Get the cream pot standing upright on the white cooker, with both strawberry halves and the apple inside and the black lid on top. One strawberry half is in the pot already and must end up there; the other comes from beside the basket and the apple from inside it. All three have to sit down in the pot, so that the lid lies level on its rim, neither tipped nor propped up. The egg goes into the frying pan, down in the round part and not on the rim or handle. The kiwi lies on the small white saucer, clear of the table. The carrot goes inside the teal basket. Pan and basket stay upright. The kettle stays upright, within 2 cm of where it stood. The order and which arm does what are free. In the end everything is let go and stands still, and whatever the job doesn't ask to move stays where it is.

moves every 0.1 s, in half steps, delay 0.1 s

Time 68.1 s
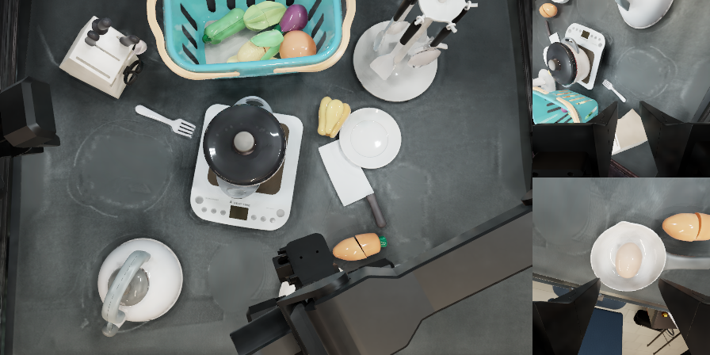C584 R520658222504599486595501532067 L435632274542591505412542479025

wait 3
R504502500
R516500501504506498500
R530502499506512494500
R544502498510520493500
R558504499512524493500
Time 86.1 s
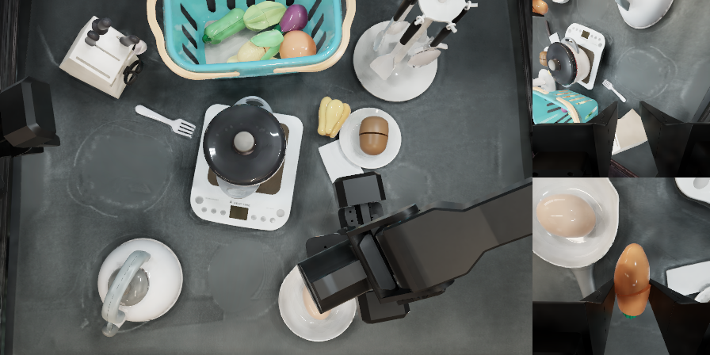C584 R532664244496600497488502599031 L435632274542591505412542479025

R372410576474576531500
R377402594472578531500
R395404599475572529500
R422418588479558525500
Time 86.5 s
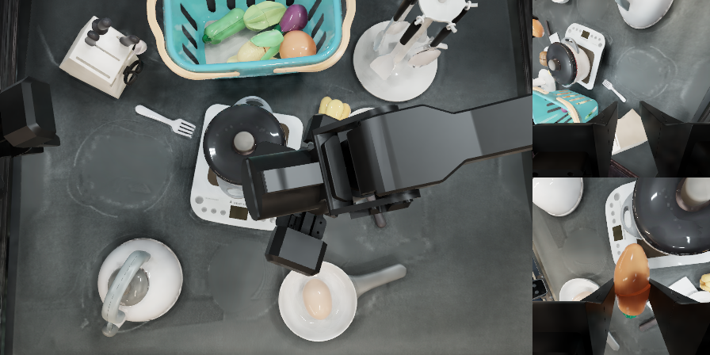C584 R507647260472595489537521590031 L435632274542591505412542479025

R455448558487536515500
R483480523494514506500
R496496504
hold
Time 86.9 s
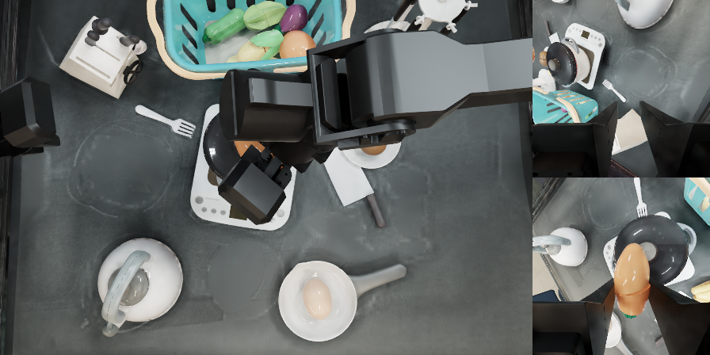C584 R499639269461591489554532578031 L435632274542591505412542479025

hold
hold
R491498512498508502500
R470490543492524504500
R448482585484544507500
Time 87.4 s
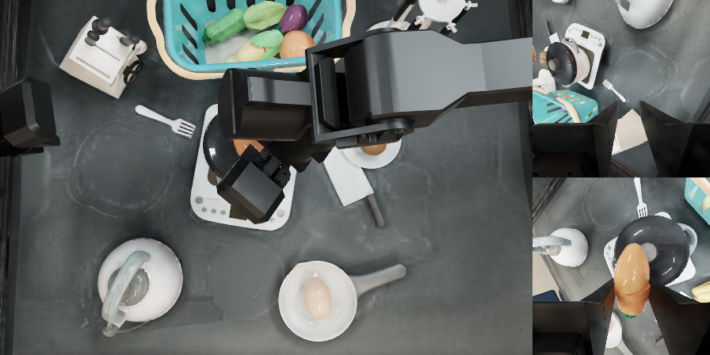C584 R497638271460591490556533576031 L435632274542591505412542479025

R432474625477562513500
R430474651473570515500
R440474663471572517500
R456478656473566515500
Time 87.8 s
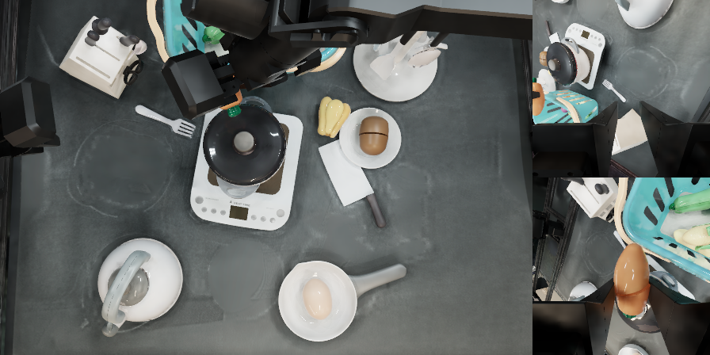C584 R484634296449586496578548540031 L435632274542591505412542479025

R474482629479552513500
R486488581488532509500
R496496534494512504500
R498498506
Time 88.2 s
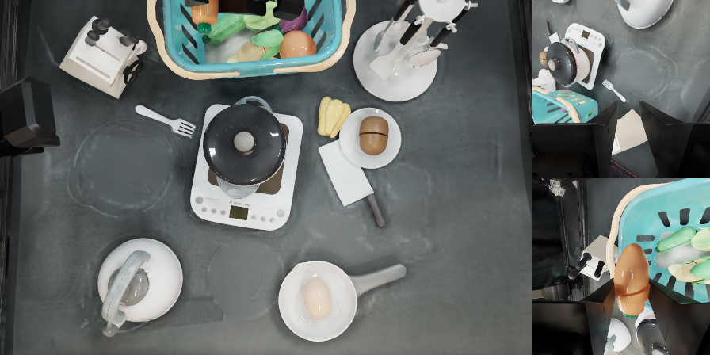C584 R479632319443582503582557507031 L435632274542591505412542479025

hold
hold
hold
hold
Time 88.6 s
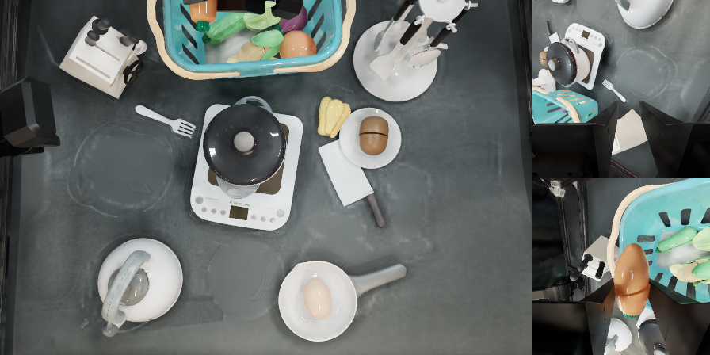C584 R479631319442582503582557507031 L435632274542591505412542479025

R496542500498500492500
R490640503493500476500
R496720502490500461500
R506698498492500466500
R506594496497500484500
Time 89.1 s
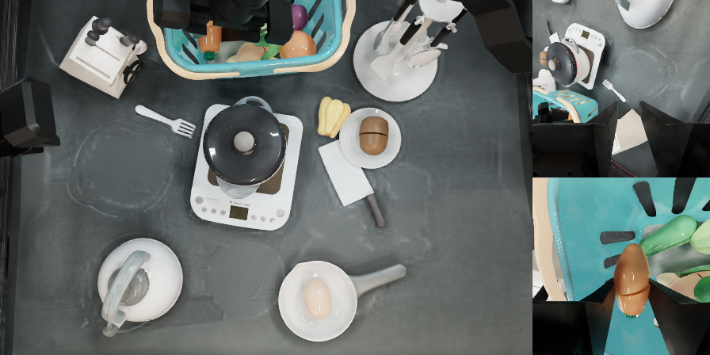C584 R479660319458591498591542505031 L435632274542591505412542479025

R500514500
R500496502
hold
hold
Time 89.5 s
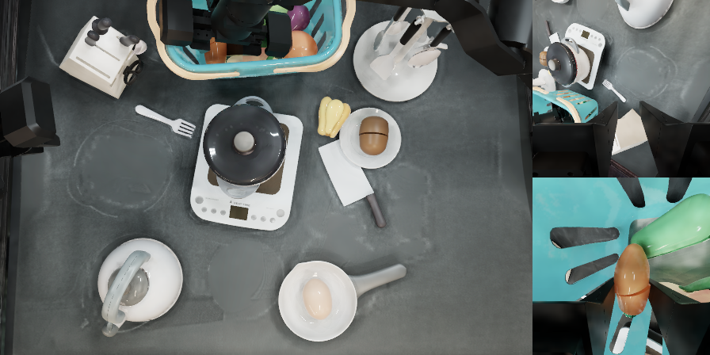C584 R479667318461592497592539505031 L435632274542591505412542479025

hold
R500500502500500500517
R500500500500500500517
R500500500500500500509
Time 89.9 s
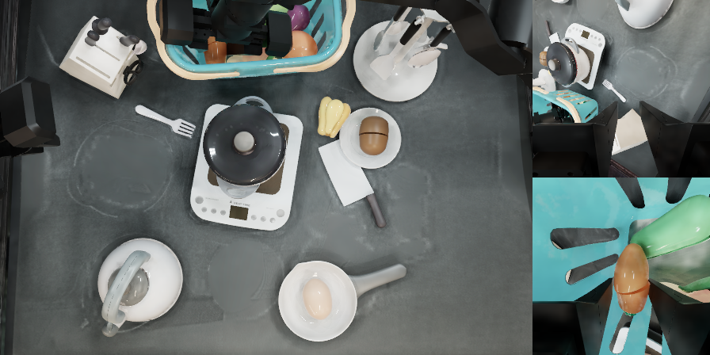C584 R479667318461592498592539505044 L435632274542591505412542479025

hold
hold
hold
hold
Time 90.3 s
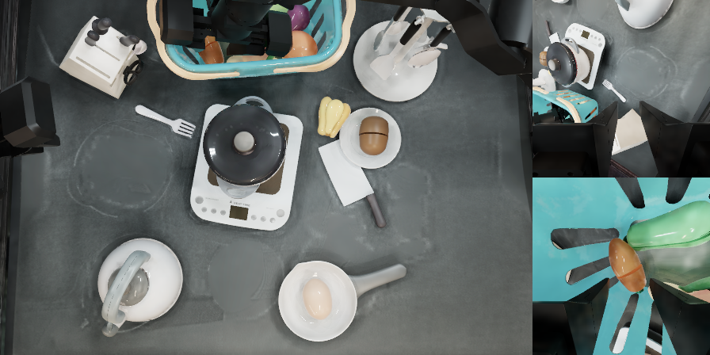C584 R479667318461592498592539505047 L435632274542591505412542479025

R500490500
R500480500500500502500
R500472500
R500474500500500502500
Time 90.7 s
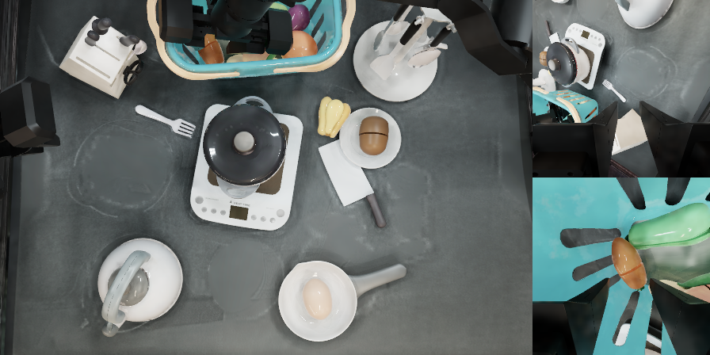C584 R479664318461592498592539505047 L435632274542591505412542479025

R500474500502500504500
R500474500
R500474500500502502500
R500474502500502504500
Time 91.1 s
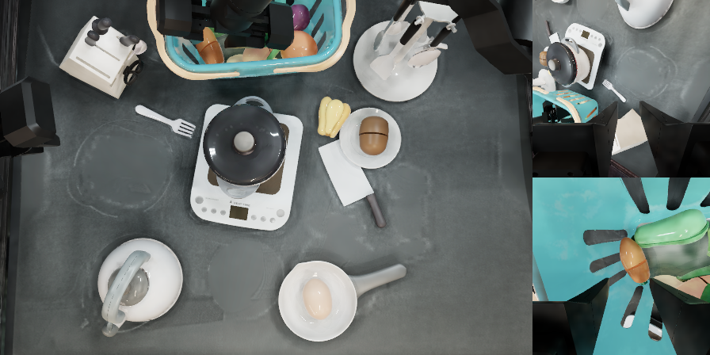C584 R479659319459591498591541505047 L435632274542591505412542479025

R502474500
R502474500
R500474500502500502500
R500476500
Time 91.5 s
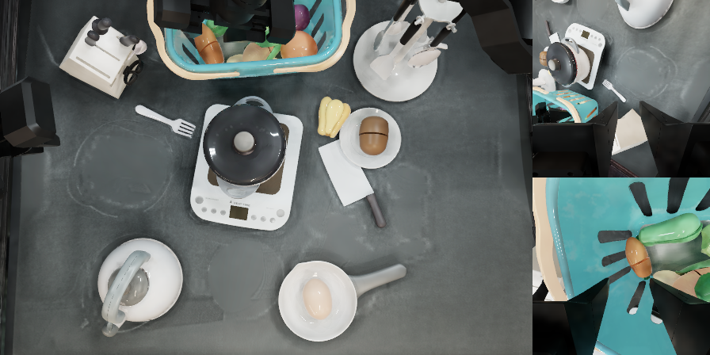C584 R479654319457590499590543505047 L435632274542591505412542479025

R500484500
R500492500
hold
hold
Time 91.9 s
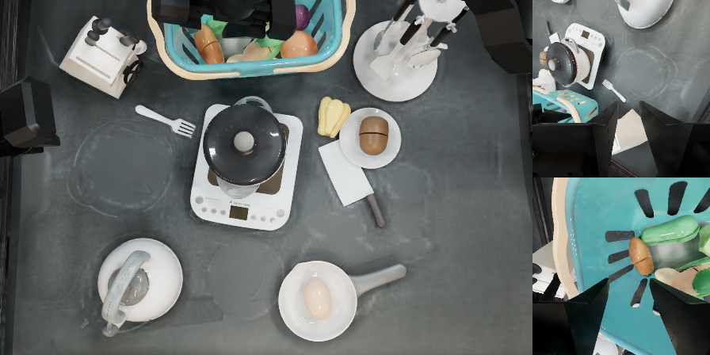C584 R479651319457590499590543505047 L435632274542591505412542479025

R502498496
R511486489500498502500
R523468477502496502500
R536454468
R550444458502496498500
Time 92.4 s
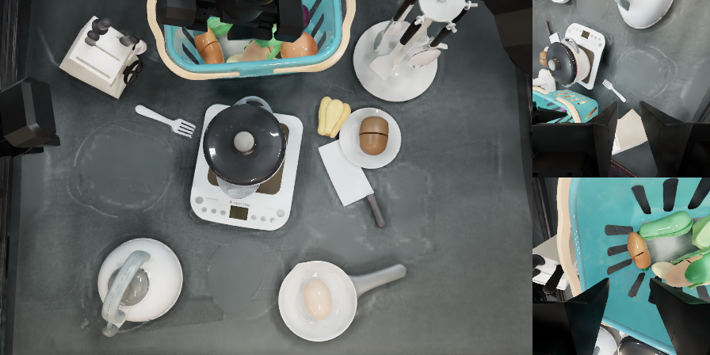C584 R482647316456590499589544506047 L435632274542591505412542479025

R567436449504494498500
R581432442504492498500
R595434439504492498500
R607438439504492498500
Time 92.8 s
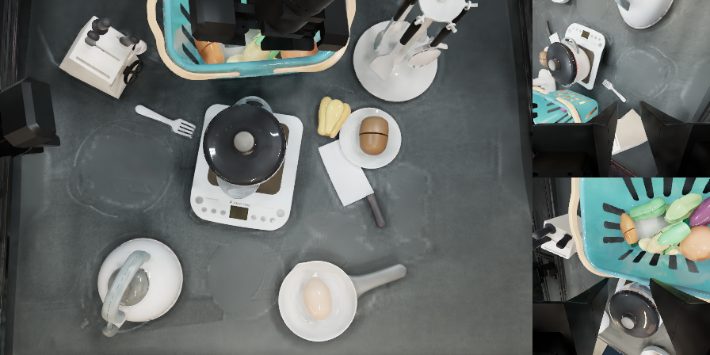C584 R496634305456590499589543512047 L435632274542591505412542479025

R617446438504490498500
R625458442504490498500
R631470444506490500500
R633482451506490500500
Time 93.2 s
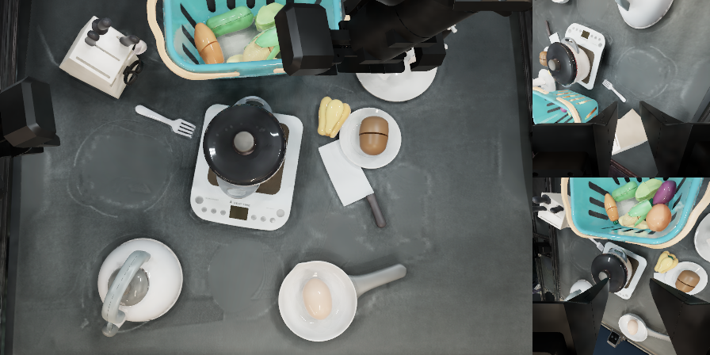C584 R520623293457590499589542519047 L435632274542591505412542479025

R630496458506490498500
R626508464504490498500
R618518472504492498500
R605524477504492500500
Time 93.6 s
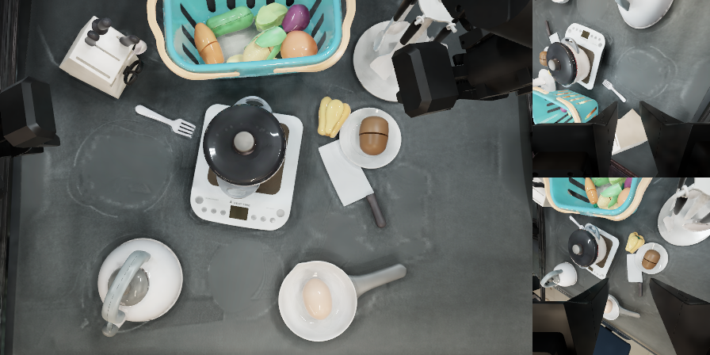C584 R545622285457590499587541526047 L435632274542591505412542479025

R591528483504494500500
R577530488504494500500
R561528491
R542522494502496500500
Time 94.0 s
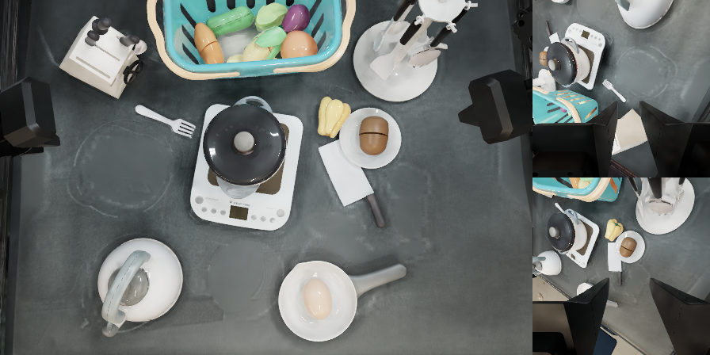C584 R563627282457590500586541532047 L435632274542591505412542479025

R524514497
R510506500
hold
hold
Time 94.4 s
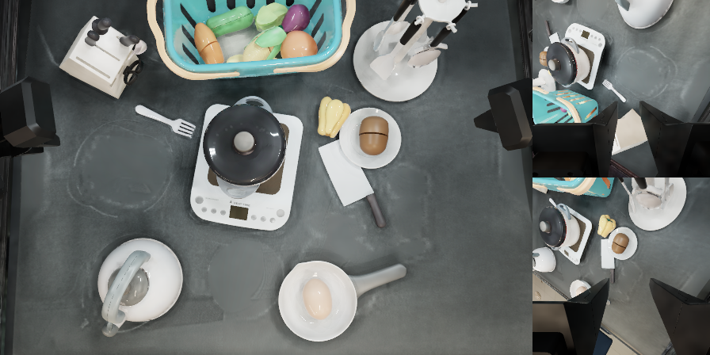C584 R567629281457590500585541533047 L435632274542591505412542479025

hold
hold
hold
hold
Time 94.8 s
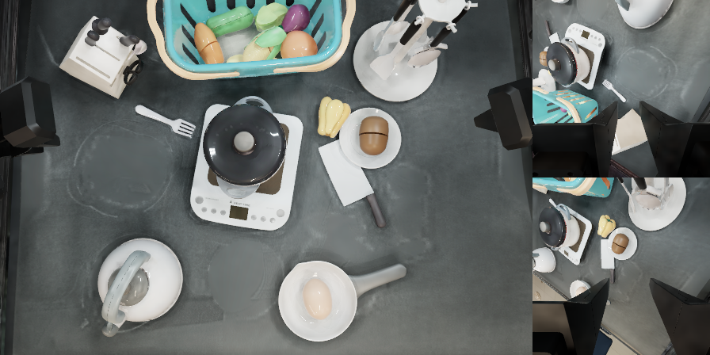C584 R567629281457590500585541533047 L435632274542591505412542479025

hold
hold
hold
hold
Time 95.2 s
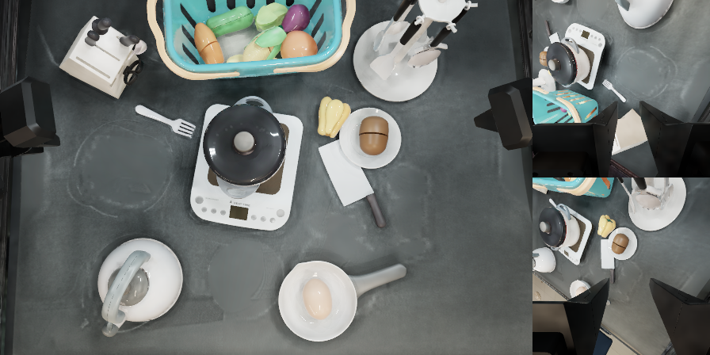C584 R567629281457590500585541533047 L435632274542591505412542479025

hold
hold
hold
hold
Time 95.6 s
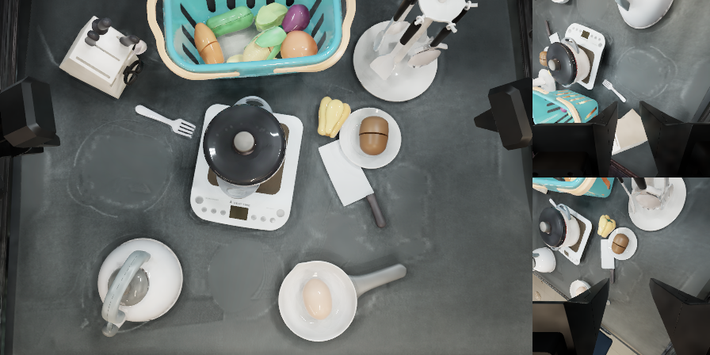C584 R567629281457590500585541533047 L435632274542591505412542479025

done
